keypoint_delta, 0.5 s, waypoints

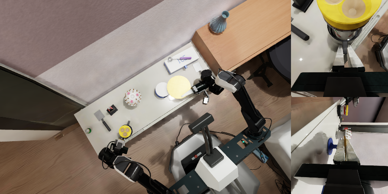R 240 1337 204, -88 7 -48, -7 -100 -1, 5. L -148 1394 -73, 21 70 69, 95 1 -31, 12. Camera 1418, 0 99 15, 100 0 0

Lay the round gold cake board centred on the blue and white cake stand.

R427507506499478498503488499 L502502499488502503510502495
